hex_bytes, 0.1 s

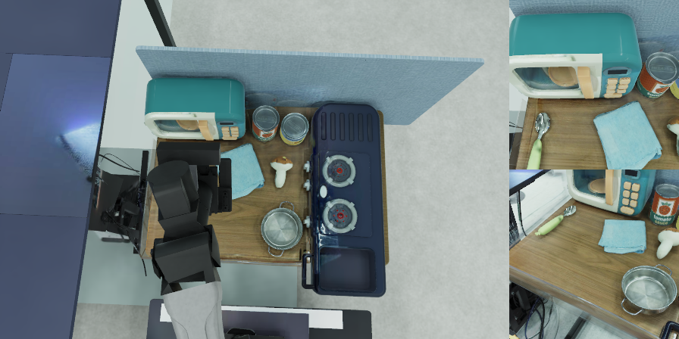R -101 675 121, -1 73 69, 100 2 -1, 68. Camera 894, 0 98 22, 100 0 0

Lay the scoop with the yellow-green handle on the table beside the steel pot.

7BC76A84B7F27AC80F166
